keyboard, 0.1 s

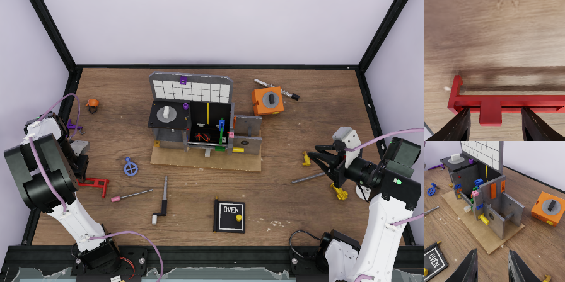R 268 712 392, -66 37 65, 70 0 71, 23. L -422 940 421, 0 98 -17, 100 -1 -8, 42. Camera 979, 1 86 51, 100 -1 0

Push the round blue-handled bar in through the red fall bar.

R> x1 L> a1 r4 x42
